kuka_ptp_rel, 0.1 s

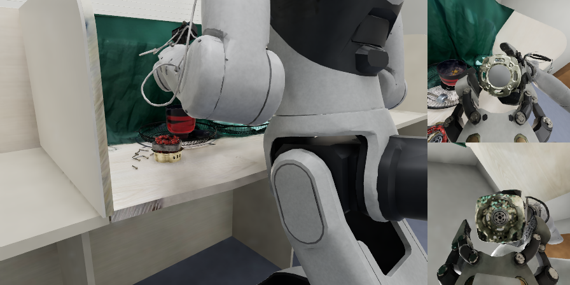R joints -98 -95 90 -111 22 42 66, 328 7 285, 34 92 21, -59 38 -71, 119. L joints 105 -73 -75 -123 50 -32 -19, 327 14 281, 54 -84 3, -78 -49 39, 88. Camera -380 590 298, 74 -61 -27, -63 -77 1

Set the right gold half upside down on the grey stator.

R: PTP_REL {A1 -0.06, A2 -0.10, A3 0.05, A4 -0.08, A5 -0.08, A6 0.03, A7 0.06}
R: GRIP(119.9)
L: GRIP(65.7)
